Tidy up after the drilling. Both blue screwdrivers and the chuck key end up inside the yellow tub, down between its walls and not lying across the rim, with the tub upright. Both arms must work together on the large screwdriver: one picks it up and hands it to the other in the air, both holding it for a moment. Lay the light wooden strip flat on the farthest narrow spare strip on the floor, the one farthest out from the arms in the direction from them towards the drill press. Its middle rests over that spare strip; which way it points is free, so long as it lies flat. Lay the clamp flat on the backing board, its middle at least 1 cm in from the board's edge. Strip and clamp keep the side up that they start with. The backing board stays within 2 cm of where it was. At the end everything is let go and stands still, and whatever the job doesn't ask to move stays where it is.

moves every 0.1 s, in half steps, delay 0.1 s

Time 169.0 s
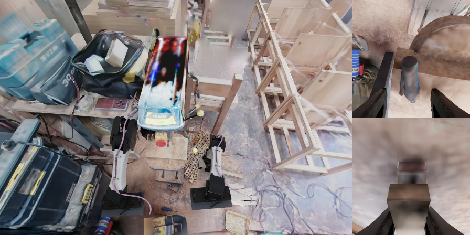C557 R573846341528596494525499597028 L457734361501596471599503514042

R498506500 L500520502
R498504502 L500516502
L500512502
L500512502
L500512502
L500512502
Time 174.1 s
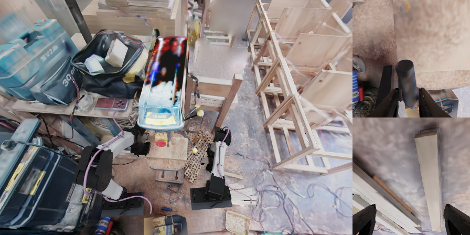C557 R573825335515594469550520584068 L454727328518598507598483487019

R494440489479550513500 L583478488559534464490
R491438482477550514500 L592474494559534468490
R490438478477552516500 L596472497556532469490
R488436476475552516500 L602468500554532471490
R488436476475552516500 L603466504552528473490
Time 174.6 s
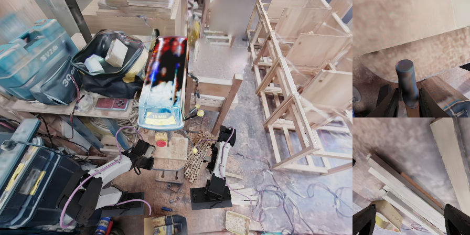C557 R573819330499590456569533564068 L465731318530593522590480461019

R487434479475550516500 L606464509547526474490
R487434481475550516500 L611460514545524474490
R487434481475548514496 L616458521541522475490
R487434481475548514500 L620458521539520476490
R487434481475546516495 L622460524534520478490
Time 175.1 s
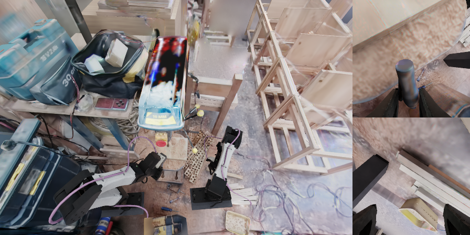C557 R571811325476581446582547533064 L480734312538587531577489437019

R487434483475546516500 L625456526532520477490
R488436486475546516500 L632450532533518475490
R485438483473544515500 L642442534533520473490
R483440481473544517495 L647442532533522473490
R482442478473544517495 L643446532531522475490
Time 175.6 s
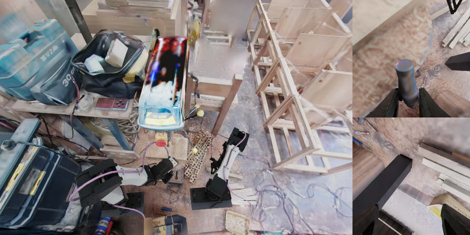C557 R572805323459573445584553508060 L494737312541584535568497427019

R479444472470542519495 L641452531531524477490
R477444469470542519500 L639454529528524479490
R475446469470542521500 L639456529528524479490
R475448471470542521500 L639458531528524481490
R476448473470540521495 L637464531528524481490
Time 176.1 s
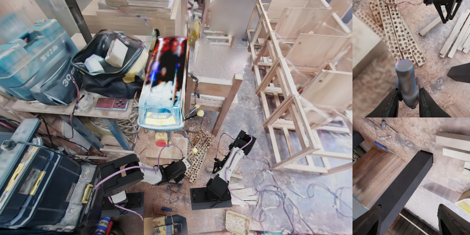C557 R571798319440562450578558477054 L513739315546580539556508418019

R476448475470540521495 L634468532526522480490
R476446477470540521495 L631472527526522480490
R478446478470540521500 L630474523526522480490
R480448478472538521500 L631478519524522478490
R479448480472538521500 L629484515522524478490
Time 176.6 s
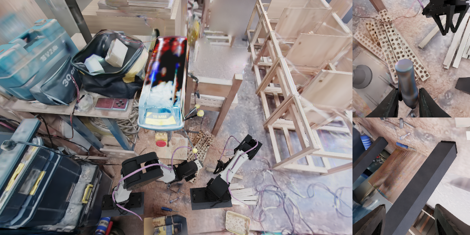C557 R570793316426552457567558455048 L528745318549577542546518413019

R481448482472538521495 L623492514523524476490
R480448484472538521495 L620496511521526471490
R480448484472536521500 L610502508520526467490
R480450484474534522500 L606506507518528465490
R480450486474532522500 L602504500517530460490
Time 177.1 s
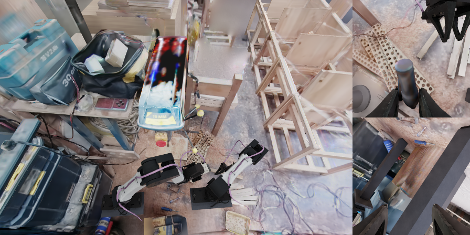C557 R570788313414542470550555433044 L539759319555572542535526410019

R478452486476530522500 L598502497518532456490
R478452486476528522500 L590500494517534452490
R478452486476528522500 L587498493517534450490
R478450484475530524500 L581498488517536448490
R478450484475530524500 L580494486518538446490
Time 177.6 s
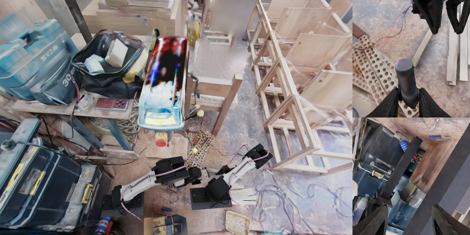C557 R569784310408534481535550421044 L543775316568564535522528407019

R477448484473532526500 L577492481518538446490
R475448483473534526500 L573492477517538448490
R473448483473532526500 L572484474517538450490
R473448483475532526500 L570480472519538453490
R476452488478528522500 L570472474516534456490
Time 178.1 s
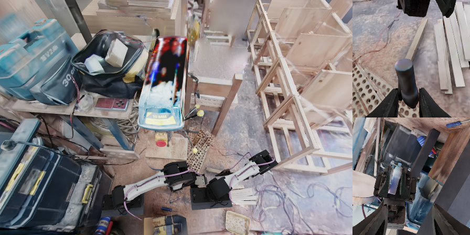C557 R566780307403525494516543411044 L545788311580554526510530405019

R479454490480526521500 L567470475516532458490
R468464496485518516500 L560456482513526464490
R463474504490510510500 L553446489510520469490
R466482506495506507500 L546440492507516473490
R476490510 L546440494505514472490
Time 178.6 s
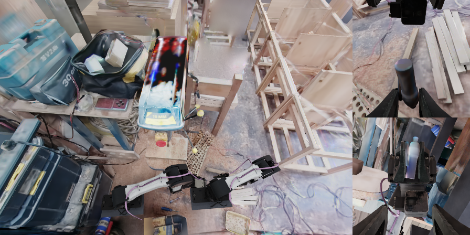C557 R559777304401516503503536407044 L548791309586547520504534406019

R481494513 L545442496505512474490
R480492511 L543444498505512474490
R480490511 L539450499504508478490
R486488510 L526460501503506484490
R488488508 L514474500502502490490
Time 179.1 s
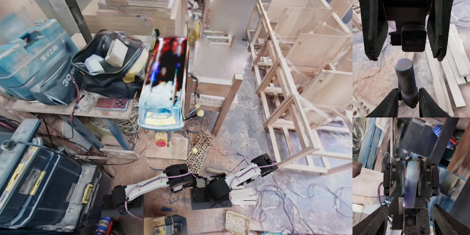C557 R555778305402517503503536407044 L553786308591539517502535406019

R486486508 L508484501
R484486507 L506490503
R486486508 L506494503
R492486509 L504496503
R499486508 L504496503
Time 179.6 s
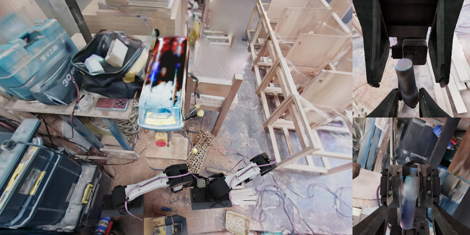C557 R553778305402518504503537407044 L554785308591537516503535406019

R499484506 L504496503
R499482506 L504496503
R497482506 L504496503
R499482506 L504496503
R501484504 L504496503
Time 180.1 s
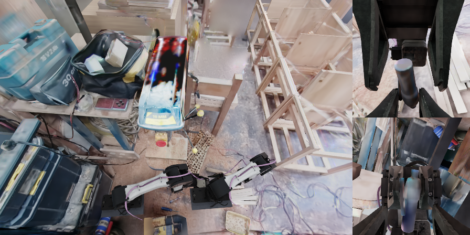C557 R552778305401517504502536407044 L554785308591537516503535406019

R505488505 L504496503
R508488503 L502496502
R506490503
R502494500
hold
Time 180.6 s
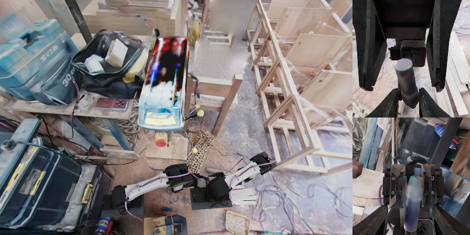C557 R553776306401516504502536407044 L554784308592536517503535407019

L498506500
L498506500
L498504500
L498504500
hold
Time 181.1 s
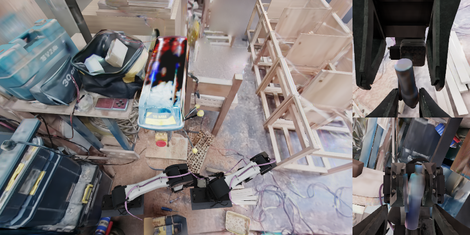C557 R553776306401516504502536407044 L554784308591537517503535406019

hold
R500502500500500500460
R500502500500500500460
R500502500500500500478
R500500502500500500486 L499504496
R500500502500500500486 L499504496
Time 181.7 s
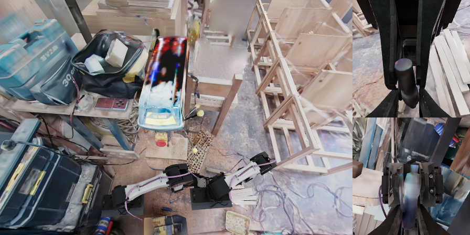C557 R553776306401516504502535406014 L554784309591537518504536407019

R500500500500500500486 L499502496
L498502498
L498502498
L499502496
L499502496
L498502498
hold
L498502498
L498502498
L498502498
L498502498
L498502498
hold
L498502498
L498502498500502500520
L498502498500502500520
L498502498500502500517
L497502504
L497502506
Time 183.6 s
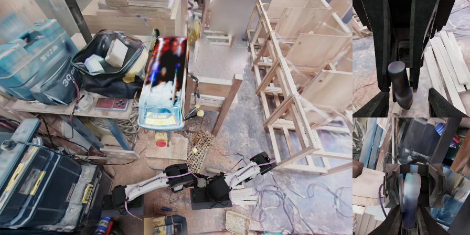C557 R553776306401516504502535406014 L554784307592537515501534406038

L497502508
R512498500 L489498506
R527496499 L479494504
R543498496499500496490 L465486502
R553496489497500493490 L461472503
R559504478497502485490 L462472499501494506500
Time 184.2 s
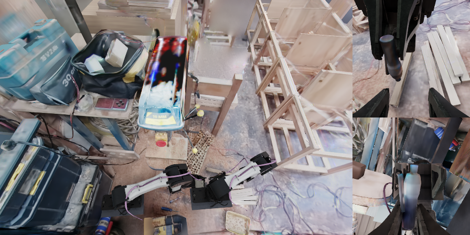C557 R559778307402520506502537407014 L546787306589543515500532405038

R564508469494502479490 L467476494499492516500
R560518460493502472490 L465490490499490518500
R559530456492502466490 L456510484496490520500
R552542450491502462490 L441534475494492523500
R546548445489502459490 L432548470491494525500
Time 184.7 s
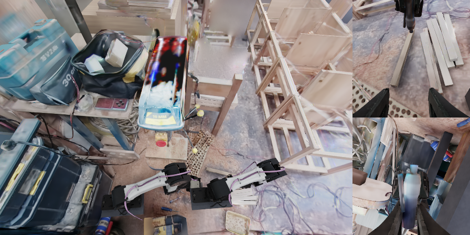C557 R568780300407534510503535406014 L536787303583554517501530405038

R547552443490502455490 L432548472491496525500
R553556442490504454490 L432550474491498525500
R557560441491504450490 L424558472489500528500
R562564440489504449490 L418564471488502530500
R562564438489504447490 L410570470488502532500
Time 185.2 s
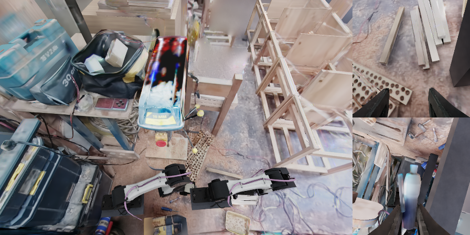C557 R574788291417555513505531405014 L525792299575564515498525403038

R564564438487504447490 L406574467486504534500
R568562437487504445490 L407574465484506534500
R574564438487504445490 L404574467483508536500
R578564437490504443490 L402572468483508536505
R580564437490504441490 L401572464485508536505
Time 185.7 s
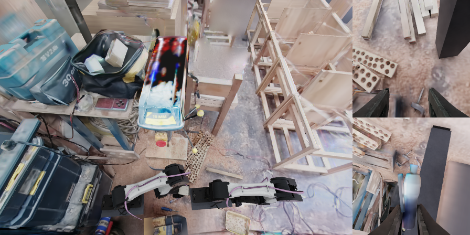C557 R581797281434574515506525403014 L512802295564576508493516401041

R581560435488504441490 L399572462485510536500
R585560436488504441490 L398572459483510538500
R591558435486504441490 L395570461483510538500
R594558431487504439490 L395568461483510538500
R594554431486504441490 L396568457483510538500
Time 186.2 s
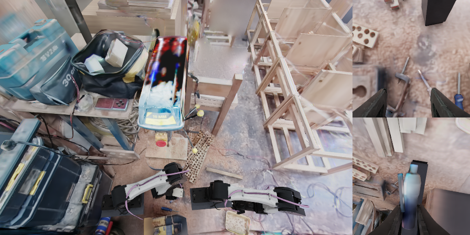C557 R589805272454588515507521402014 L499811291551586501489507401042

R592552429486506441490 L398566455483510538500
R592552429484506440490 L401566454483510536505
R588552430484506440490 L401566454483510536505
R577552432486506445490 L401568452483510536500
R570554435485506447490 L401568450485510538500
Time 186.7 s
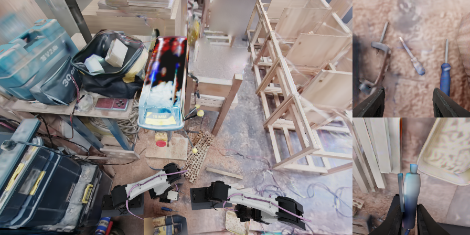C557 R600812262482598512507514401014 L486821286536593493486498401046

R565550443487506449490 L408568449485508536500
R562542448488504451490 L413564450486508534500
R558532458491504458490 L425552456488506530500
R555524463491504462490 L432544457491506529500
R550520468492504466490 L440540461493506527500
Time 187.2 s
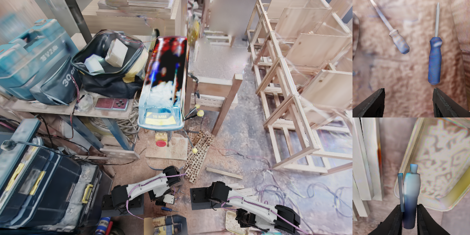C557 R605819255501600509506509401014 L477831280524596487483491402046

R548518470491504468490 L443538465493504525500
R544516469493504470490 L441534469493502525500
R540514471492504474490 L442528471495500526500
R539512473492504476490 L444526472495500526500
R537510476494502477490 L446524472498502524500
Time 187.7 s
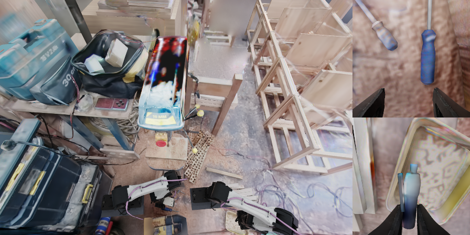C557 R608821252509599508505507400014 L476836277518597485482489402046

R534510478494504477490 L448524474498500524500
R533510475494504477490 L445524476498500524500
R530510479494504479490 L447520480496500522500
R530506481493502481490 L448514485496500520500
R527504483495502483490 L450510487499500518500
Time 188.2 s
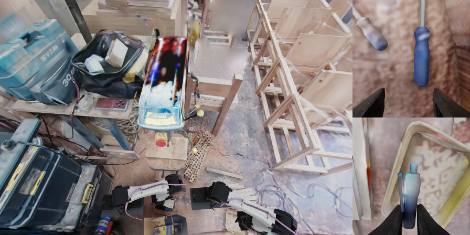C557 R609822251513599507505507400014 L475838275514598485482487402046

R527504485495502485490 L451510487499500516500
R525504484495504485490 L453510488499500516500
R523504484495504485490 L453510488497502516500
R521502485494504487490 L457508490498502514500
R519500487496502489490 L473506493498502510500
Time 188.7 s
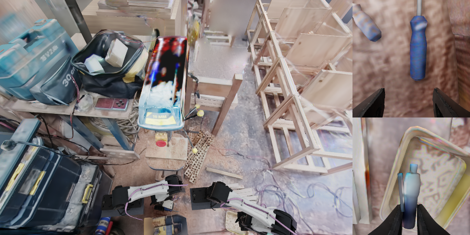C557 R610823250516599507505506400014 L471839274509598484483486402046

R520498491495502491490 L488502498
R516498493497502493490
R509498495 L504500501
L506500501
L506500501
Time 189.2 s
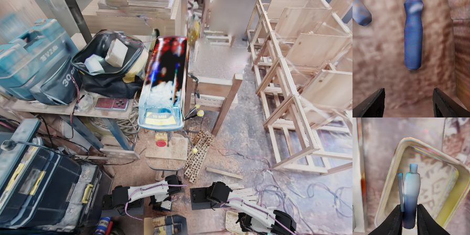C557 R613823249520598504505504400014 L469839273507598484484485403046

hold
R498500502
R498500502
R498500502
R498500502
R498500502
R498500502
hold
R500512502498498500490 L507504497498500498500
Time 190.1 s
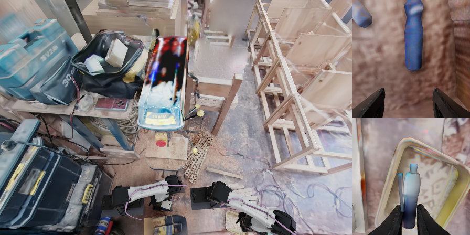C557 R613823249520598504504504400014 L469839273507598484483485403046

R502524502496498497490 L511508494497500495500
R502548502495500495490 L516520489495500495500
R504564501493500495490 L513530484493500495500
R506548499493500495490 L503526482492500499500
R511542496495500495490 L495524483493498503500
R516534491493500495490 L493522484493496503500
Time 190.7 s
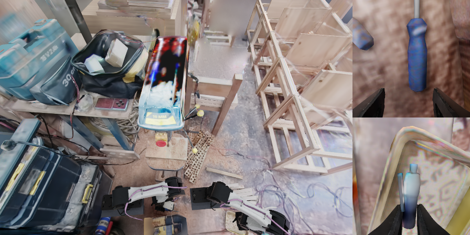C557 R611834250521598504504503400014 L474844273511598483479486403046

R519538487493500495490 L497524485493496503500
R509530494494500497490 L492518488493494503500
R503526496 L490516488495494505500
R503522496 L492514488495494505500
R505520495 L494514489495496503500
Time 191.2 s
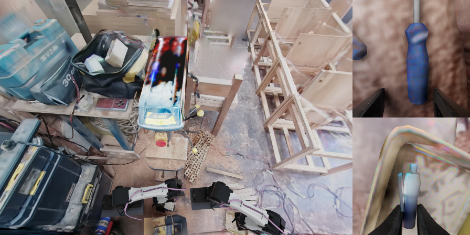C557 R613840249523597503503502400014 L475848272511598483479485403046

R503520496 L492512490495496503500
R500516498 L489510492495494503500
R498516500 L490510490495494503500
R498516500 L492510490495496503500
R500514498 L492508490495496503500
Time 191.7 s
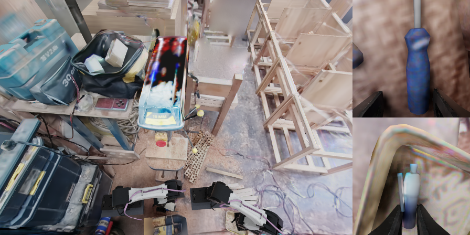C557 R613844249524597503503502400014 L476849272511598483479485403046

R500510498 L491506492495496503500
R498504498 L491504492495496503500
L491504492495496503500
L491504492495496503500
L491504492495494503500
L491504492495496503500
L489504492495496503500
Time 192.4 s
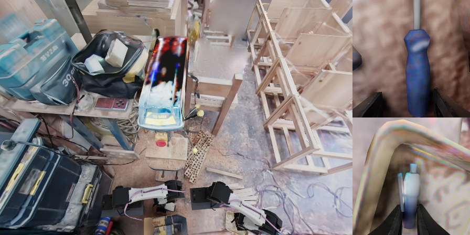C557 R613844249523597502503501400014 L476849272511598483479485403046

L491504492495496503500
L491504492495496503500
L491504492495496503500
L491504492495496503500
L491504492495496503500
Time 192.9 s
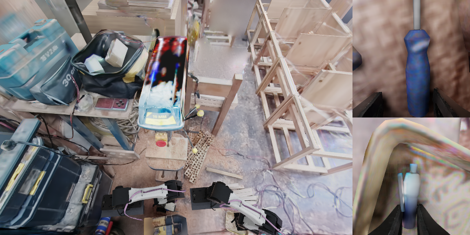C557 R613844249523597501503501400014 L476849272511598483479485403046

L491504492495496503500
R502500500500498500514 L491504492495496503460
R502500500500498500514 L489504492495496503460
R502500500500500500512 L489504492495496503474
L489504494497496504478
L489504494497496504479
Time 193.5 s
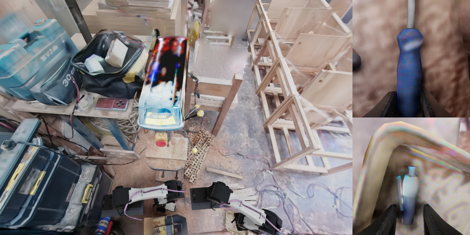C557 R614844249523597501504500400027 L476849271511598482481484403023

L489504494498498502479
L491504494
L491504494
L489504494
L491504494
L491504496
L491504496
L489504494
L489504494
L489504496
L491504496
L489504494
L489504494
L489504496
R513488494 L496492497
R526476490 L506480499
R526454488 L499458506
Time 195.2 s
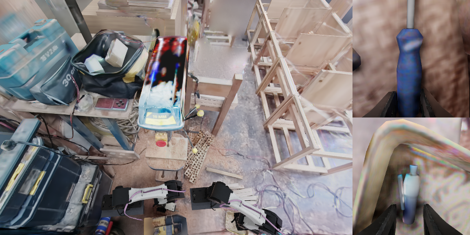C557 R612844250521598502504502400027 L475849271510598482482484403023

R529430487 L496436511498498500490
R538406480497500493500 L519416530495494491490
R540398479497500491500 L548408549495490481490
R526410490503496494500 L577410558498488475490
R511424504511494498500 L591412559501490474490
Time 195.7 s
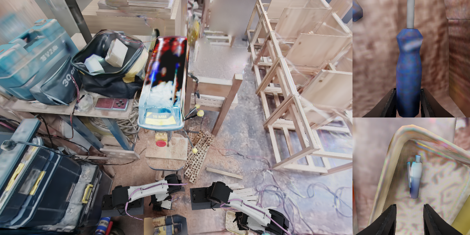C557 R612830250518598504504503400027 L471835275509597478492479403023

R509450504511494498500 L578438540502498478490
R490460521520490504500 L575444534499496482490
R474462532527486507500 L572448531498492487490
R460458542534484512500 L578444532498486489490
R453456548538482513500 L591444537498482489490
